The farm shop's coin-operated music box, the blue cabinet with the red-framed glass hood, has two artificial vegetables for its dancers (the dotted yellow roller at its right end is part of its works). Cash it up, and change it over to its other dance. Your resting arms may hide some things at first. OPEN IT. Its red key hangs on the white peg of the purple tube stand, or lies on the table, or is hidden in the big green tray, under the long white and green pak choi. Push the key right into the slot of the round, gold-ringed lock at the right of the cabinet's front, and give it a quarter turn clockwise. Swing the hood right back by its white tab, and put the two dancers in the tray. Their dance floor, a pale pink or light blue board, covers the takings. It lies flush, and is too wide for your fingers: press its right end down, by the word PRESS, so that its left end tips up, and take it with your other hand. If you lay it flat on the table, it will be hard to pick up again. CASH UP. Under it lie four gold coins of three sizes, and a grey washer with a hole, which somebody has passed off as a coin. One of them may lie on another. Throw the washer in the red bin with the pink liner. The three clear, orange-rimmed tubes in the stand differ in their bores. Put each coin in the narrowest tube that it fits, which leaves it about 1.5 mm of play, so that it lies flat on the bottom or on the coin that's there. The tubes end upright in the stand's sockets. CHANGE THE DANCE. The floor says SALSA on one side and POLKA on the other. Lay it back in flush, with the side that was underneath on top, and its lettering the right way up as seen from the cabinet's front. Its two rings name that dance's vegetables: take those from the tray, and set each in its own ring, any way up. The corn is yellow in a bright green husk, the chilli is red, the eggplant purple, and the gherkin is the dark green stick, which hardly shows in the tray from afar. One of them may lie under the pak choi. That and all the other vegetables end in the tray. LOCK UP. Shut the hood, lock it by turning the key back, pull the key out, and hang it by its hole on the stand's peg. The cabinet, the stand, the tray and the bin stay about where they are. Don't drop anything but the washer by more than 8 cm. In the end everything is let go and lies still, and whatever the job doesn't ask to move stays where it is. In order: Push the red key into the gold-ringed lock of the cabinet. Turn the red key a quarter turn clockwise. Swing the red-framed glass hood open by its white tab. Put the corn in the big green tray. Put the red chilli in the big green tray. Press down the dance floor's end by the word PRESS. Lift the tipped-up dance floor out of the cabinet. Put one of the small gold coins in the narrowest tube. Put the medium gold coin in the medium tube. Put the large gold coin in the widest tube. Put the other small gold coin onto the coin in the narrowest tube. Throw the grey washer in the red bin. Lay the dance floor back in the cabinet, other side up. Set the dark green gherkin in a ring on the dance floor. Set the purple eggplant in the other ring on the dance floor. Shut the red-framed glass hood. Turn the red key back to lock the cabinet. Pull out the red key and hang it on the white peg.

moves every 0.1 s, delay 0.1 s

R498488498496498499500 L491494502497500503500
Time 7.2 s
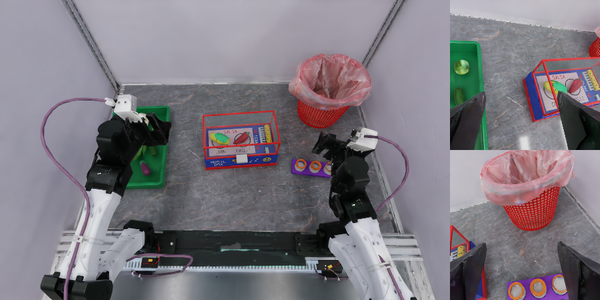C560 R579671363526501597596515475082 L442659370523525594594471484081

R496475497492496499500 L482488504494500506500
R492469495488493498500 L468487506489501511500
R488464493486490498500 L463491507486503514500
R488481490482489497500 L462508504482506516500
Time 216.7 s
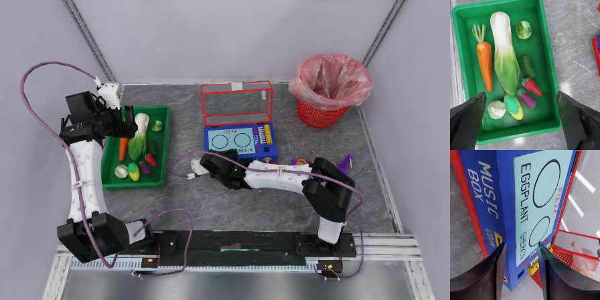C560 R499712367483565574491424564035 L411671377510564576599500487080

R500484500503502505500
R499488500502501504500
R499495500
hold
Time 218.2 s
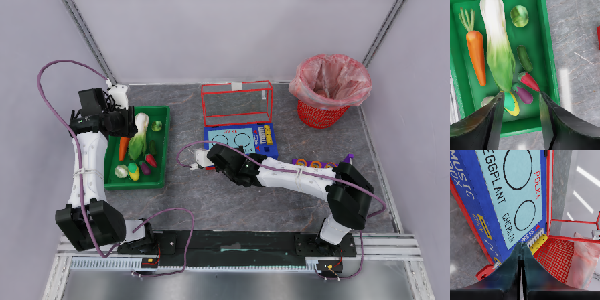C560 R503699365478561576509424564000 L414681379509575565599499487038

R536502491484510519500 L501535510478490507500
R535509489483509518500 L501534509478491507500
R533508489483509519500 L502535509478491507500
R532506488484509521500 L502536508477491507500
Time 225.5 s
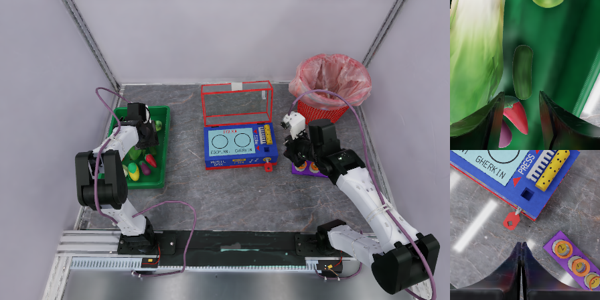C560 R541692356454564561579498561000 L417722387488588546597501524038

L500521502
L500517503
L501516503
L501518502
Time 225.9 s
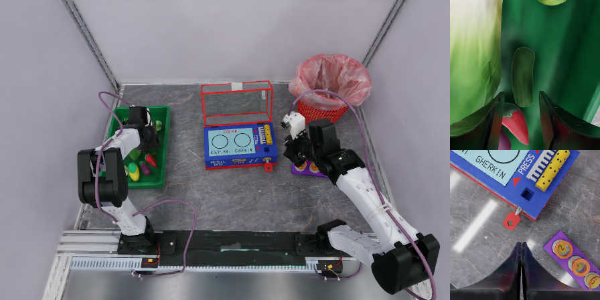C560 R541692356454564561579498561000 L417726387488588547597500524038

L501520500
L501520500498502500500
L501516500
L501512501
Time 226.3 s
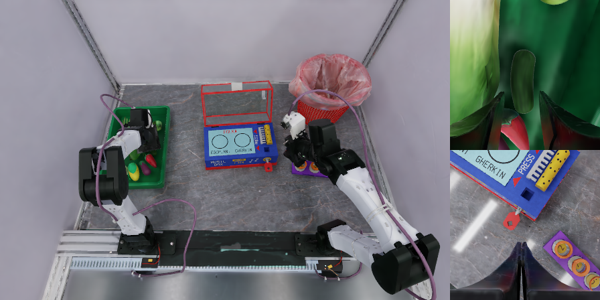C560 R541692356454564561579498561000 L417730387488587547597500524038

L501510501
L501509500497502499500
L501510500497502500500
L501510499497502500500
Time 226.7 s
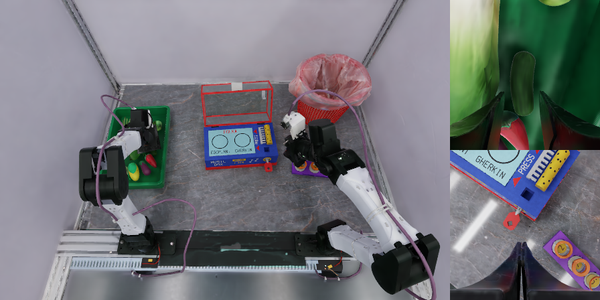C560 R541692356454564561579498561000 L417730387488587548597500524038

L502508500497502499471
L502503501499502500471
L501501501499501500479
L501501501499501500482
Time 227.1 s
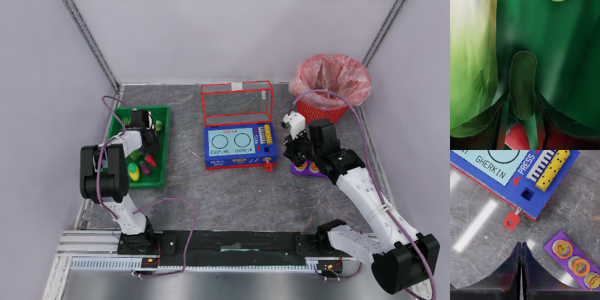C560 R541692356454564561579498561000 L417732387489588546597501523028

L501501501499501500482
L501501500499501500482
hold
L501501498
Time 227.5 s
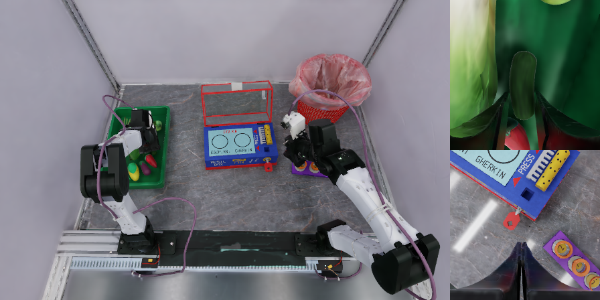C560 R541692356454564561579498561000 L417732387489588546597501522028

L501501498
L500501498
hold
hold
L501501498
L500501498
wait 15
L501480499
L502460498
L502442500
L501427506505499500490
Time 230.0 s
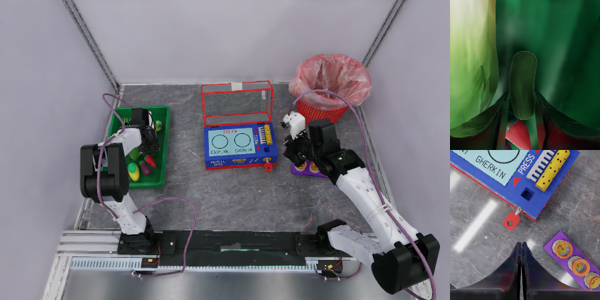C560 R541692356454564561579498561000 L417729384489591539598502522028

L502419509508500500490
L505420507508500500490
L520446503506504499490
L534469501505507499490
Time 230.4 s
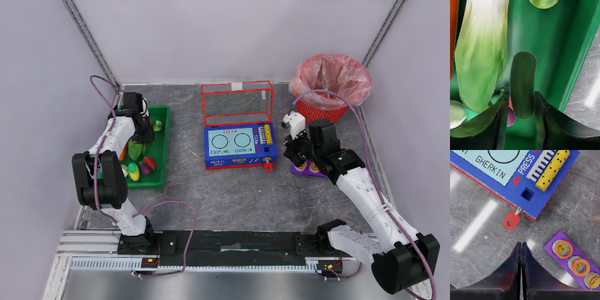C560 R541692356454564561579498561000 L418709387489590542598502521028

L540487499504508499490
L543486502506508499490
L542483505507507499490
L544480506508507499490
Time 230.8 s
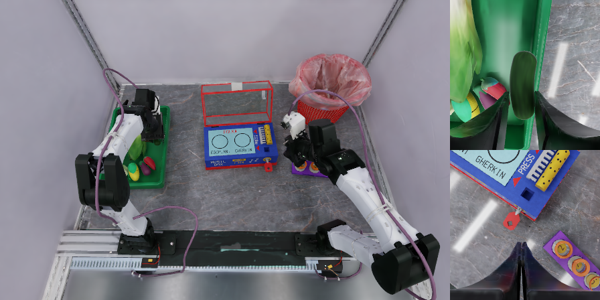C560 R541692356454564561579498561000 L431708385495591540600502508028

L531479508508504499490
L532475511509503498490
L533472514510503498490
L542472514510505498490
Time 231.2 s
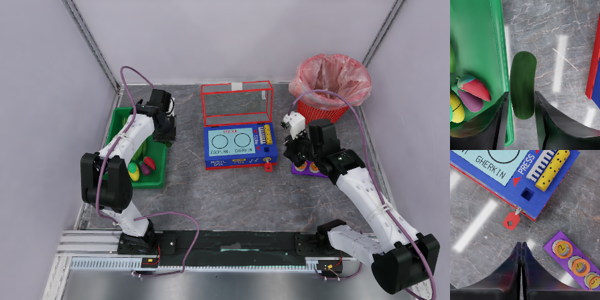C560 R541692356454564561579498561000 L441707383499592540600502499028

L535477513509504498490
L535480512507504498490
L534480511507503498490
L542477512507505498490
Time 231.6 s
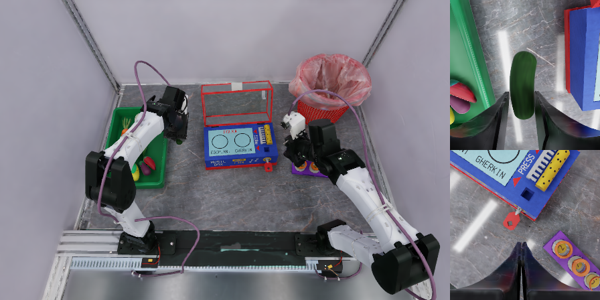C560 R541692356454564561579498561000 L452703383503591541599502489028

L535479511508503498490
L536478510507504497490
L536478510507503497490
L543476511507505497490
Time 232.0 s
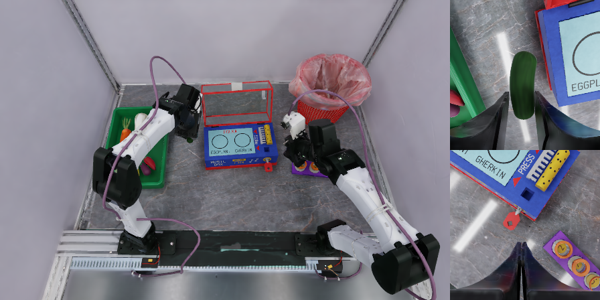C560 R541692356454564561579498561000 L463701383506591540598502481028

L536478511507504497490
L537479508507504497490
L537478508506504497490
L544475509506506497490
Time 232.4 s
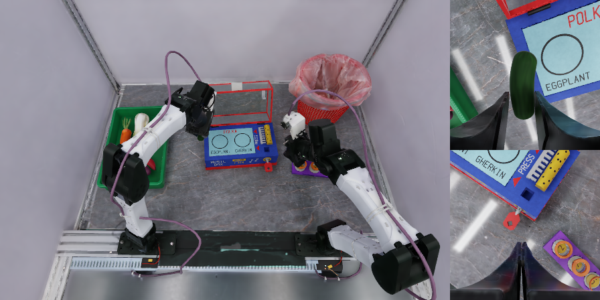C560 R541692356454564561579498561000 L474698384510591540596502472028

L537478509507504496490
L537480507506504496490
L537481505505505496490
L546478508506507496490
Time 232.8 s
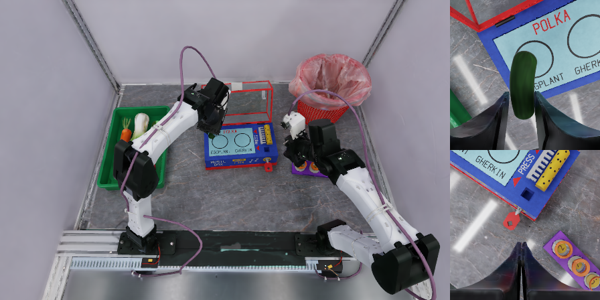C560 R541692356454564561579498561000 L485695384513591539593502464028

L539481506506505496490
L539486503505506496490
L539490504505506496490
L544491507505507495490
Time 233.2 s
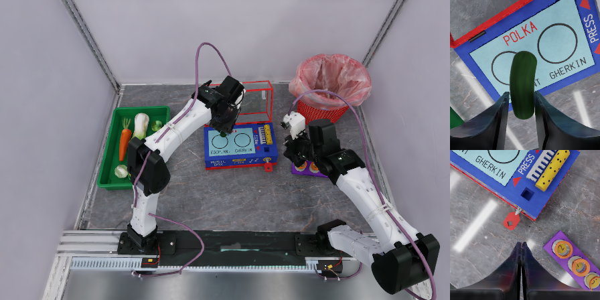C560 R541692356454564561579498561000 L496694384516591538590502457028

L543504506505507495490
L535514504505506495490
L524512505505504495490
L520514508506502494490
